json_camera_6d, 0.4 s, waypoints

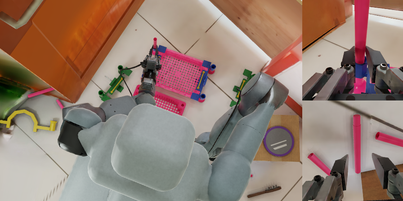R 309 240 1703, 33 24 91, 28 -95 14, 36. L 18 -252 1756, 15 -91 38, 99 15 -3, 15. Camera 1792, 0 -16 -99
{"right": {"position": [0.309, 0.240, 1.703], "rotation": [-0.902, -0.209, 0.378, 0.280, -0.949, 0.144], "gripper": 0.036}, "left": {"position": [0.018, -0.252, 1.756], "rotation": [0.034, -0.382, -0.924, 0.988, 0.154, -0.027], "gripper": 0.015}}

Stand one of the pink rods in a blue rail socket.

{"right": {"position": [0.310, 0.243, 1.703], "rotation": [-0.901, -0.208, 0.380, 0.282, -0.948, 0.149], "gripper": 0.037}, "left": {"position": [0.018, -0.248, 1.762], "rotation": [0.035, -0.386, -0.922, 0.987, 0.155, -0.027], "gripper": 0.000}}
